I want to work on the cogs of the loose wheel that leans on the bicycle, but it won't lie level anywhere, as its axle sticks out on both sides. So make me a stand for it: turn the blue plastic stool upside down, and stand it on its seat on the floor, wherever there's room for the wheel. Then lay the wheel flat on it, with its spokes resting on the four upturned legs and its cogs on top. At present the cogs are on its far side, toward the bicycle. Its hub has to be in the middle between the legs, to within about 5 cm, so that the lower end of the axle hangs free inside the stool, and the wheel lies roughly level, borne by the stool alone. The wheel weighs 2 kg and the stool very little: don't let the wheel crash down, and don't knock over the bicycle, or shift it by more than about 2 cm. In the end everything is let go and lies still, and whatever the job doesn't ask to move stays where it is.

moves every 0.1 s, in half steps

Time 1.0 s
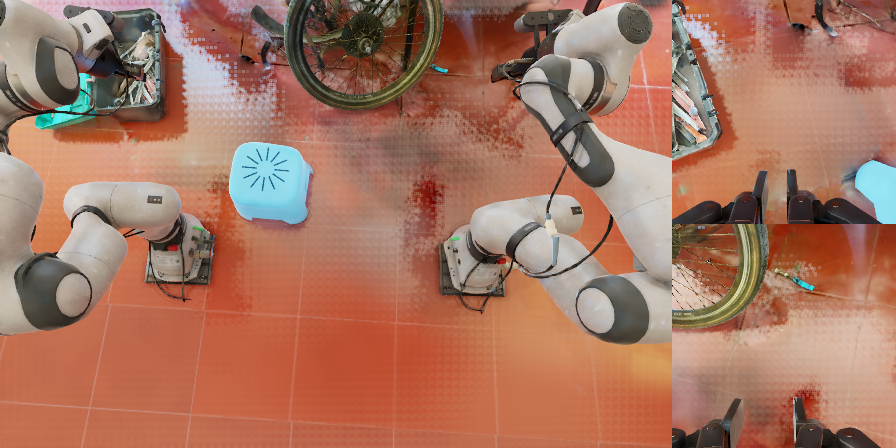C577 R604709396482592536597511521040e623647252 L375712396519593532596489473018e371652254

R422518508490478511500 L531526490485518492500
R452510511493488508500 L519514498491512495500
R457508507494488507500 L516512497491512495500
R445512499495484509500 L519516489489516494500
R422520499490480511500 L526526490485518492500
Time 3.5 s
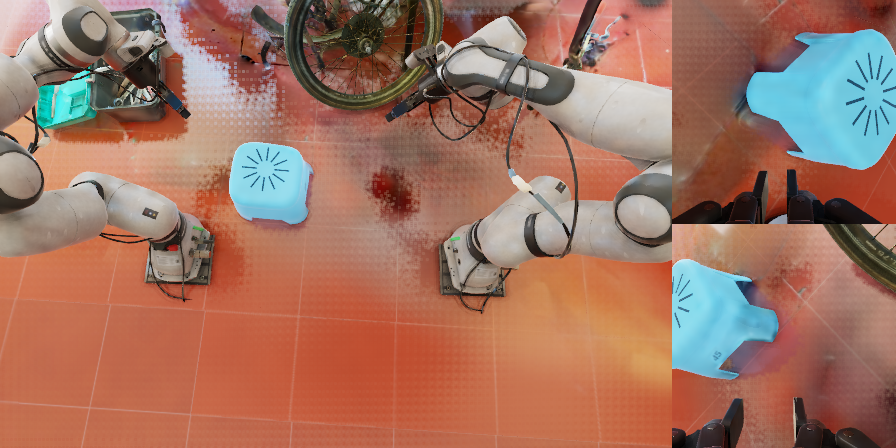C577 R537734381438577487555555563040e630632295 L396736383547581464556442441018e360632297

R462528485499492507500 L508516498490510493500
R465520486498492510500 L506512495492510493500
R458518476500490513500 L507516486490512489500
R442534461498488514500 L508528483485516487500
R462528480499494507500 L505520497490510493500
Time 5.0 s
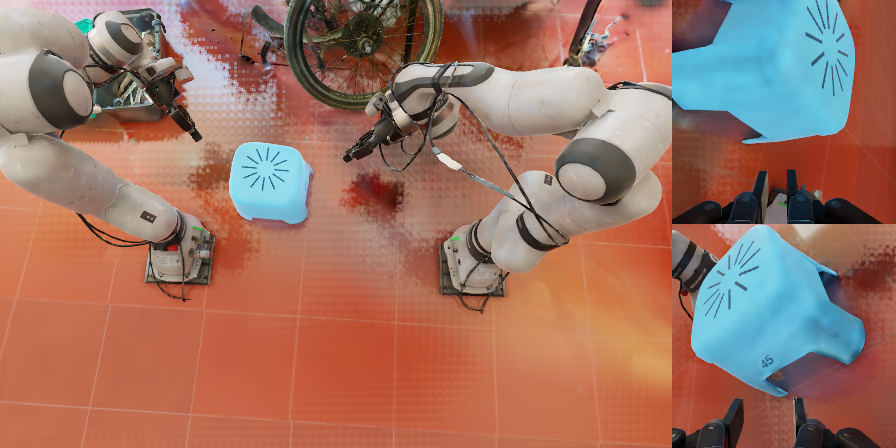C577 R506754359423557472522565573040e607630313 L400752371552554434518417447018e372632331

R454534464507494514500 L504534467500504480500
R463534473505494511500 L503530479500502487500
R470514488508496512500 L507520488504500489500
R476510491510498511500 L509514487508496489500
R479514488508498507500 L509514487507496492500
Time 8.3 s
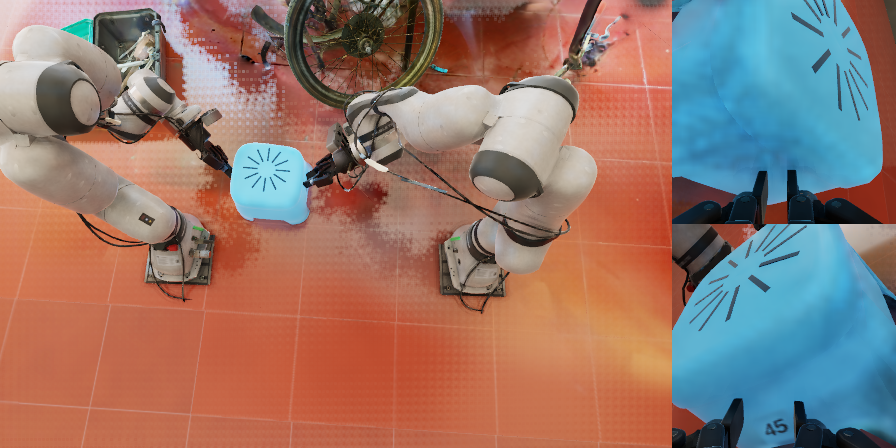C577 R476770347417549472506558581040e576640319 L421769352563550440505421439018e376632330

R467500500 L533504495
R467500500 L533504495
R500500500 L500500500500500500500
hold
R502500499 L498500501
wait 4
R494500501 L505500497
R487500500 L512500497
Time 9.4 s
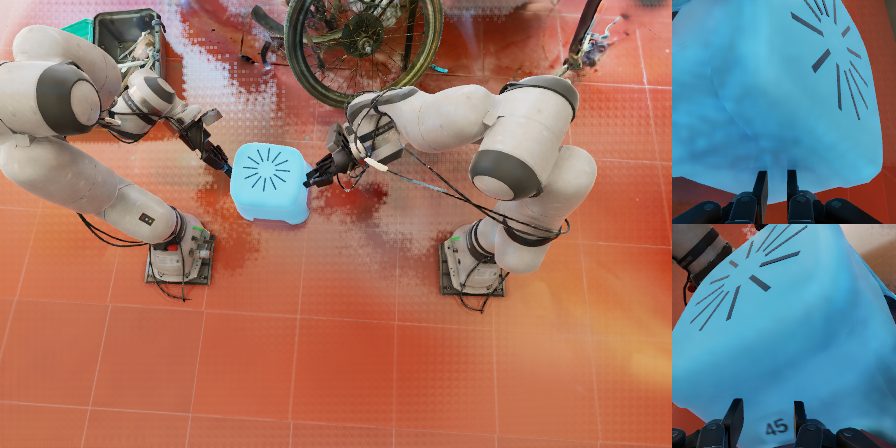C577 R476770347417548472506558581040e576640319 L421769352563550440505421439018e376632330

R485500501 L516500497
R480500500 L521502497
R476500500 L524502495500496500500
R471500500 L529502495
R468500502 L532502494
R465500501 L535502495
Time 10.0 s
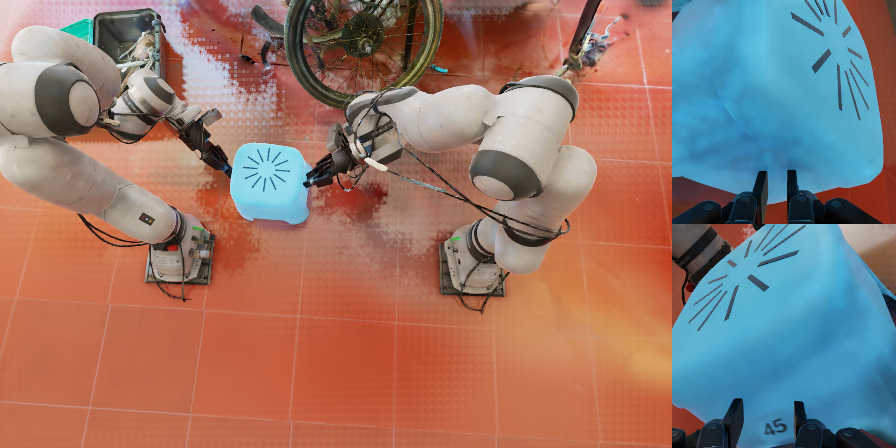C577 R476771348417549472506558581040e577639319 L421769352563550441505421439018e375632329

R466484503502502504500 L543488498497492495500
R468468506501504506500 L550474499497488493500
R483446519502508514500 L567452511497480484500
R492424530499510522500 L576434522497478479500
R501414544499514527500 L585436526495476476500
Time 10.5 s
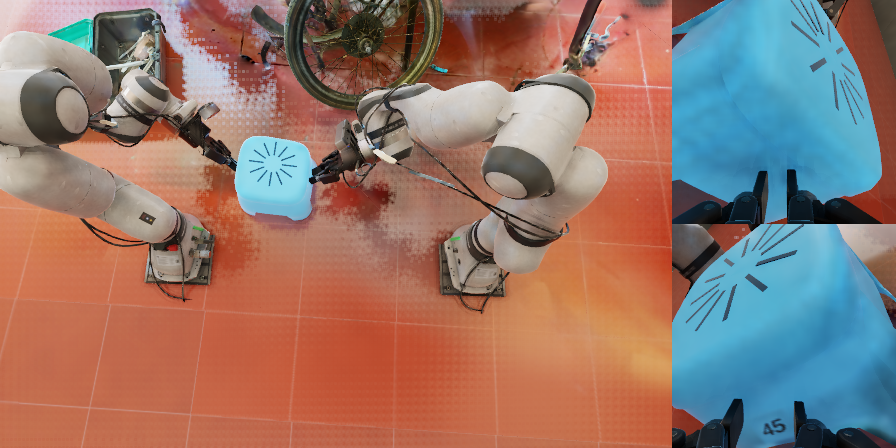C577 R482766351414545476507557582041e582637319 L427762356573545449506421440018e372631325

R504420547499512527500 L587448525496478478500
R507432543500512524500 L590454526496478478500
R486448526500506518500 L568468512496488486500
R489448527499506516500 L569470516498490486500
R497450532500508518500 L579466523496486482500
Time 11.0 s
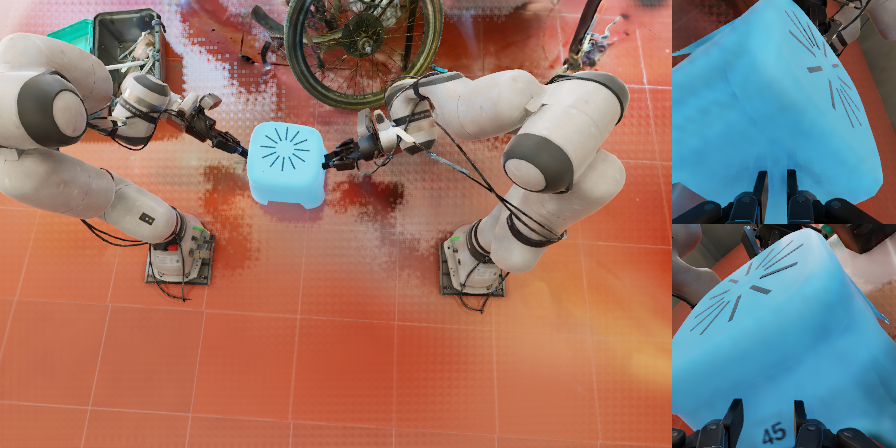C577 R491758359408535484507557582041e590634319 L437755363585535461505420441018e372631325

R516438548500510524500 L596458535496480478500
R497446532500506520500 L576476511496490486500
R494456529499504516500 L571480511498492486500
R497458532499506516500 L577474523498486481500
R515450546499510522500 L595468533498482477500
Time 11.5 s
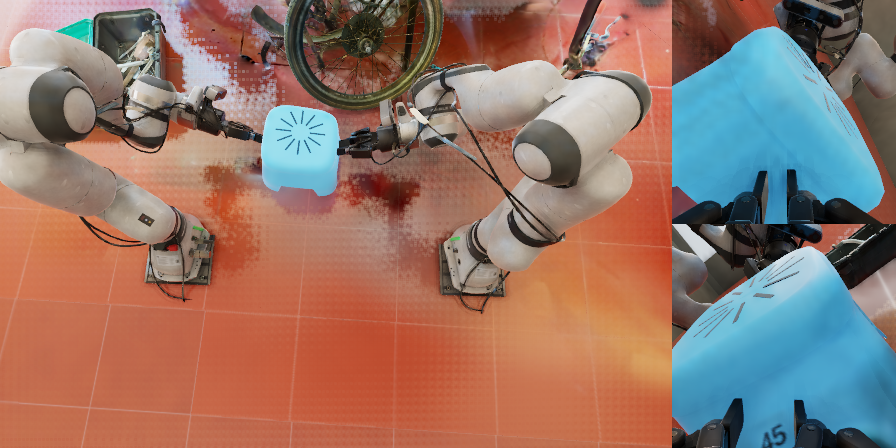C577 R503752369403523492507557582041e596633321 L449749373594522475504419442018e375631328

R519452544500508524500 L595478524498484481500
R507458534499506522500 L583480516498486481500
R497464526500504518500 L572482513499488483500
R488468517501502515500 L562488506499492487500
R483470506501500515500 L558484506499494487500
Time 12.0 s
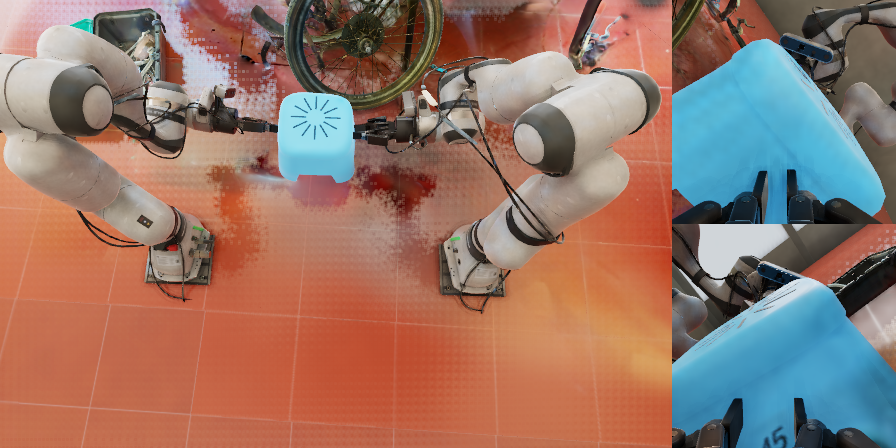C577 R513748379401511501508557582041e598634324 L460747379599511488502418443018e381633333

R479474499501498515500 L555482505500494487500
R475478494500496513500 L551484505500494487500
R472476493501496511500 L548486499499496489500
R472472493501496511500 L547486498500498491500
R472474491501496511500 L546488498500498491500
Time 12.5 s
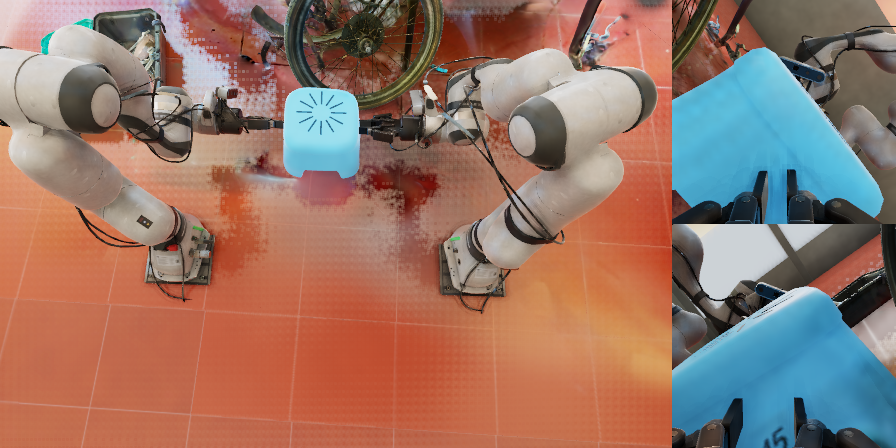C577 R517747382400506506508557582041e597635327 L463745382600504496501418443018e383634335

R473476489501494511500 L547488500500498491500
R470480488501494511500 L545490497498498492500
R466480485500492509500 L541490494
R461482483501492506500 L537492489
R458480482500492504500 L535492490501506497500
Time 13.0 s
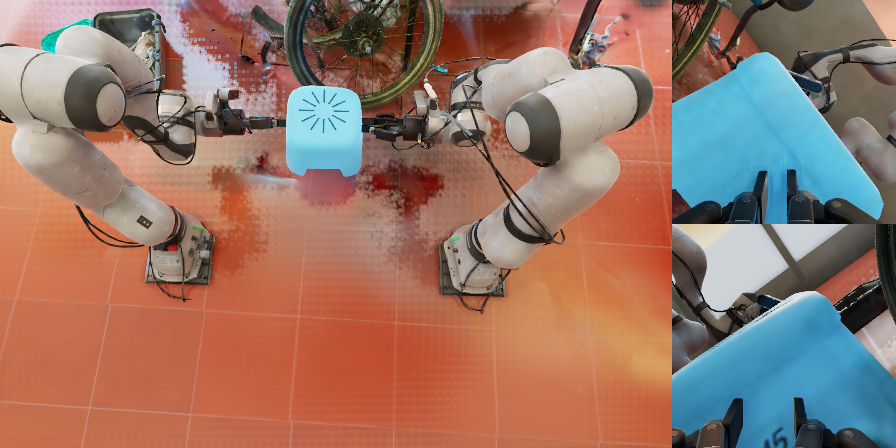C577 R518746383400502508508557582041e597635328 L465745383600501499500417444018e384634337

R458480482500492504500 L536492492501506497500
R460482481500490504500 L536492492501506497500
R459482479500490504500 L535490490501506497500
R459480479500490504500 L535490490499506498500
R459480479500490504500 L535490490499506498500
R500500500500500500500 L535490490
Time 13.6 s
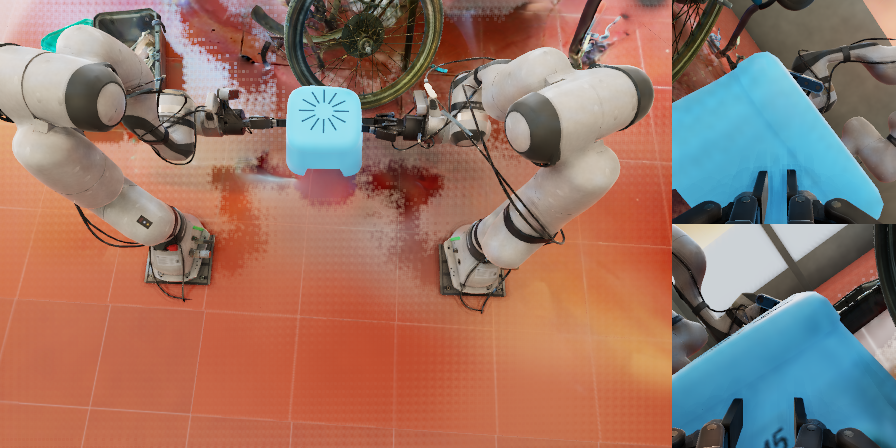C577 R518746383400503508508557581041e597635328 L465745383600501499500417444018e384634337

L535490490
R497498499 L532490492
R487494495 L515496495
R485492496 L507496497
R485494496 L507496497
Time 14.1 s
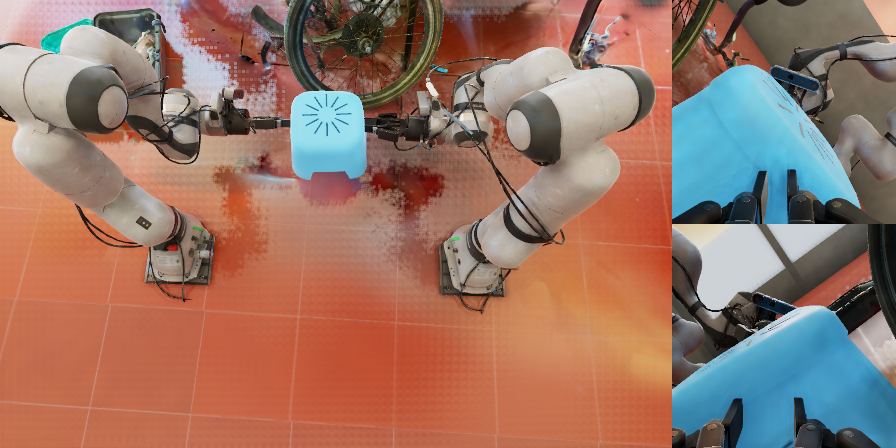C577 R520747384400503509509557581040e597635329 L468744382600501497499417444018e385634337

R469482490500490504500 L512494497501500497500
R448472483501484506500 L519492498
R438468481501484506500 L520486495
R440470475501486506500 L518480492
R442472470478488506500e492498488 L526478490480504496500e500496487
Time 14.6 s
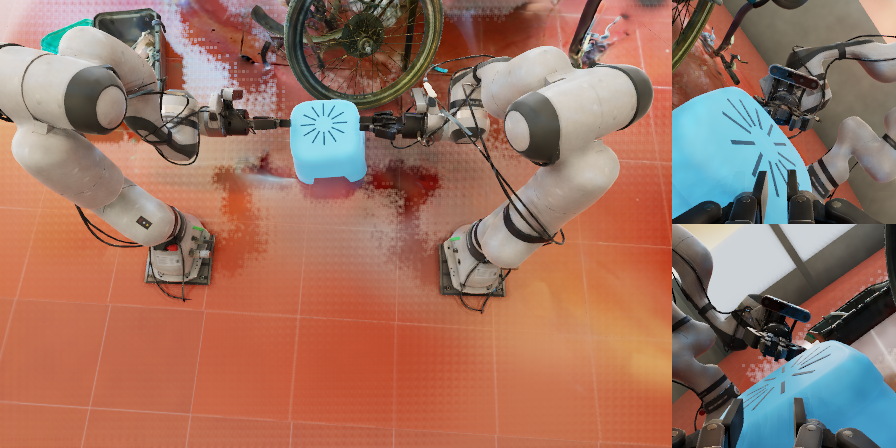C577 R514743381400499502501559580040e596636329 L469742381600499497497416446018e385634336

R446480479458492504500 L522486496458502500500
R492504511428502498500 L503508505429498504500
R497498504408500501500 L506504504409500503500
R486502498401498500500 L512502503402500504500
R483500501402498499500 L513504505402500504500
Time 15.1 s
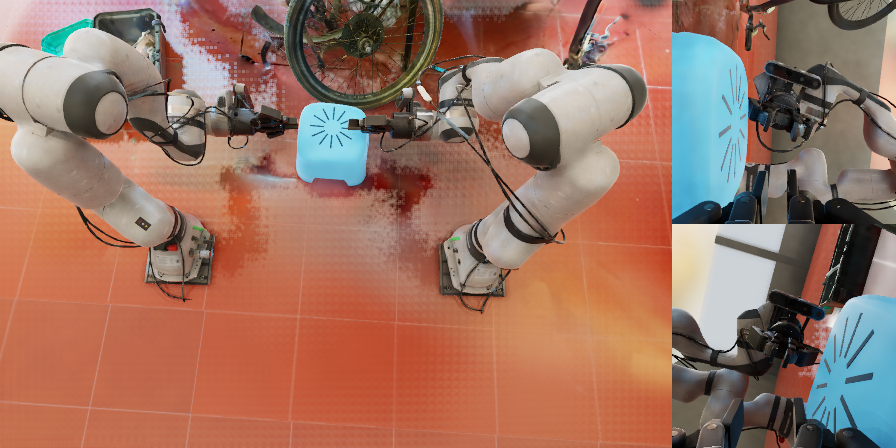C577 R509741381400499501499598519040e595636328 L473741381600498497499401517018e386634335

R487504500402498499500 L511504506402500504500
R484504499401498500500 L511504504402500504500
R482504500401498500500 L512504503402500504500
R481506498402498499500 L511504506402500504500
R483504501402498499500 L511504506402500504500
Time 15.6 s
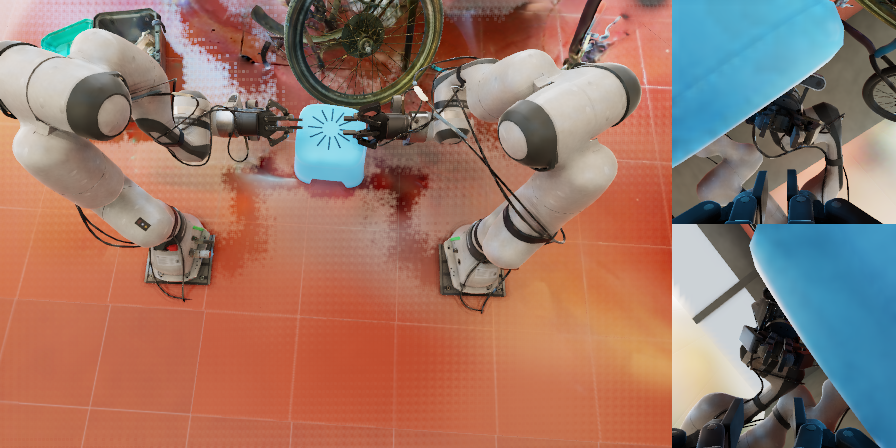C577 R505742380400499501499574433040e593636328 L477742381600498497502454589018e388634335

R484500503401498500500 L511504506402500504500
R484502503401498500500 L512504503402500504500
R484502503402500499500 L512504503402500504500
R486500502402498499500e506500504 L511504506402502504500
R486500502402498499500 L507504506402502504500
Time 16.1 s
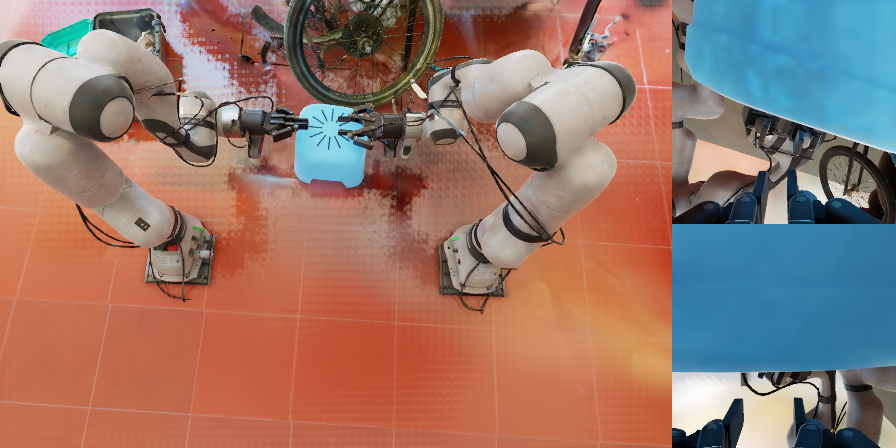C577 R501742380400499501499491400040e592636328 L481741380600498497503543590018e389635336

R486498504402498499500 L507504506403500506500
R484500499401498500500 L506504504403500506500
R491526504444492484500 L516528510446498517500
R505556511486484471500 L522556518488498530500
R510570517500478467500 L526572523501500535500
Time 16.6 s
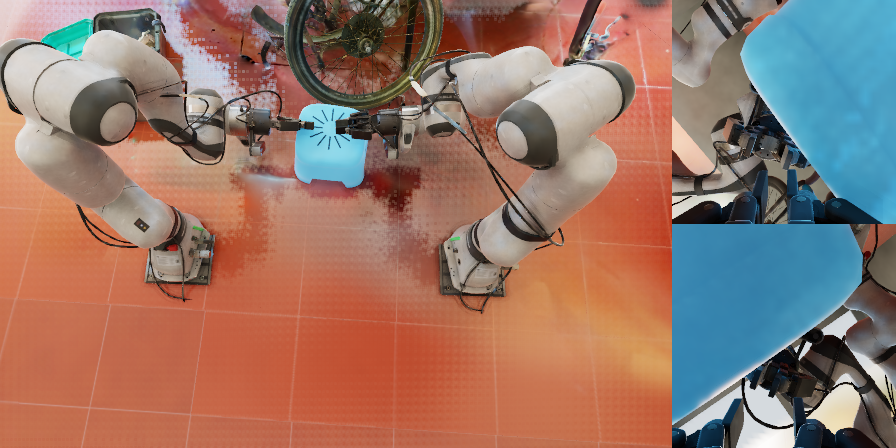C577 R500744382400507496500443418040e593637329 L485749382599512497492582557018e391635335

R513584514498482468500 L526570519502500532500
R512610503497478460500e468524535 L520556515501500522500
R500500500500500500500 L500500500500500500500
R500500500500500500500 L500500500500500500500
R506536484499492485500 L489520505500498509500
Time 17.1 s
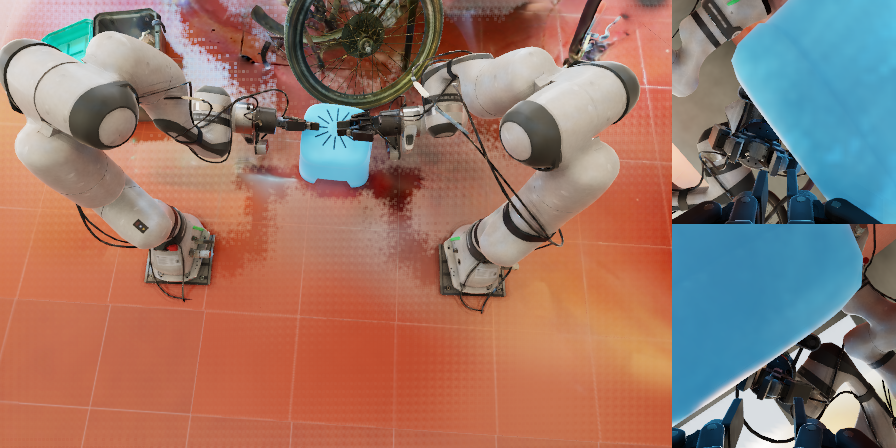C577 R501746380401509493501445417040e594636328 L488749383599516496490581558018e392635334

R493494503 L494502505
R497496499e502498495 L494498501e492496493
R502502495 L491506500
L493504503
L494504505
